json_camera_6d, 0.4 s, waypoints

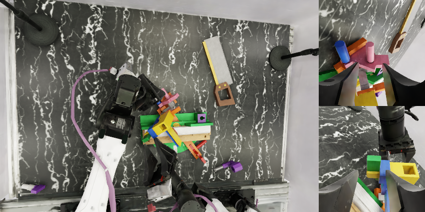R -27 128 580, -62 -77 -15, 74 -51 -43, 45. L -7 -40 640, 45 -44 78, 68 -39 -62, 37. Camera 723, 18 6 -98
{"right": {"position": [-0.027, 0.128, 0.580], "rotation": [-0.252, 0.377, -0.891, 0.745, -0.513, -0.427], "gripper": 0.045}, "left": {"position": [-0.007, -0.040, 0.640], "rotation": [-0.575, -0.808, -0.126, 0.682, -0.389, -0.619], "gripper": 0.037}}

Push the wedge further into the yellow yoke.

{"right": {"position": [-0.015, 0.142, 0.576], "rotation": [-0.238, 0.374, -0.897, 0.757, -0.507, -0.412], "gripper": 0.045}, "left": {"position": [-0.007, -0.040, 0.640], "rotation": [-0.579, -0.804, -0.136, 0.684, -0.389, -0.617], "gripper": 0.038}}
